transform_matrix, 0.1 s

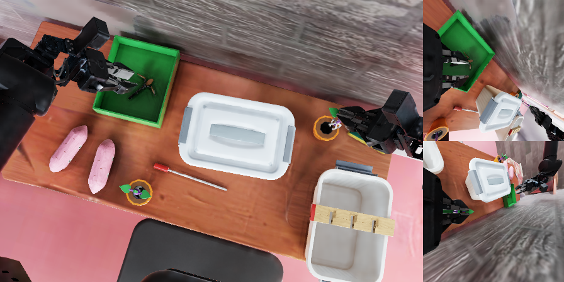R 481 -195 173, 24 72 -65, 95 -32 0, 6. L 447 302 103, 20 -66 -72, -80 -53 26, 30. Camera 203 27 1049, 17 5 -99, 27 -96 0
right matrix: 0.207 0.948 0.242 0.481 0.614 -0.318 0.722 -0.195 0.762 -0.001 -0.648 0.173; gripper: 0.006
left matrix: 0.560 -0.804 0.201 0.447 -0.529 -0.533 -0.660 0.302 0.638 0.263 -0.724 0.103; gripper: 0.030

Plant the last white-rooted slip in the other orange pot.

right matrix: 0.170 0.966 0.195 0.479 0.625 -0.258 0.737 -0.188 0.762 -0.004 -0.648 0.157; gripper: 0.000
left matrix: 0.561 -0.803 0.200 0.447 -0.529 -0.534 -0.660 0.302 0.637 0.264 -0.724 0.103; gripper: 0.031
